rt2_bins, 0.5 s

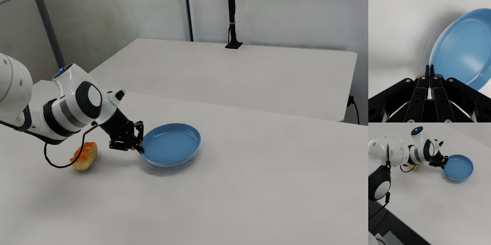R 638 23 48, 30 -31 -90, 60 -68 43, 3. Camera -13 -629 731, 68 49 -55, 51 -85 -12

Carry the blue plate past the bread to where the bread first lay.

0 128 128 127 129 127 128 255
